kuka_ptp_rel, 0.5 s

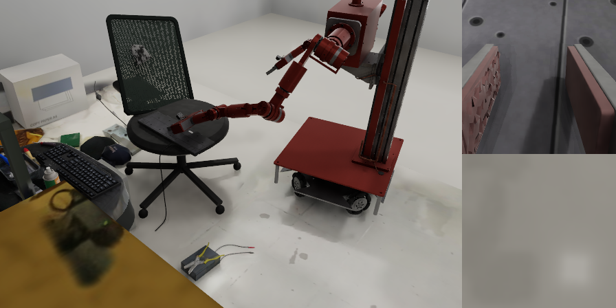R joints 112 -78 -85 -77 18 53 -9, 601 -399 460, 73 2 -68, 0 -100 -2, 94. L joints -113 -64 124 -56 -30 9 -8, 738 510 471, 85 -13 -51, -14 -99 1, 31. Torso joints 380. Base. Head 27 50. Camera -342 1899 1497, 39 -73 -56, -88 -47 0

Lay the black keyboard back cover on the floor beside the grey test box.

L: PTP_REL {A1 -0.94, A2 -0.41, A3 1.42, A4 2.41, A5 -1.19, A6 -2.57, A7 0.91}
L: GRIP(29.9)
